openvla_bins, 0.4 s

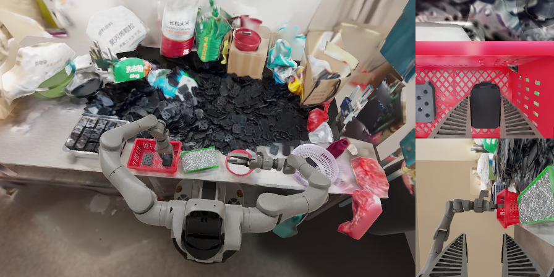R 128 113 1280, -99 -12 7, 0 54 84, 67. L -270 128 1475, -1 55 84, 100 8 -4, 53. Camera 1346, 1 -54 -84

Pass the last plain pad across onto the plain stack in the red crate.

128 128 128 128 128 128 146 128 127 128 129 127 127 153
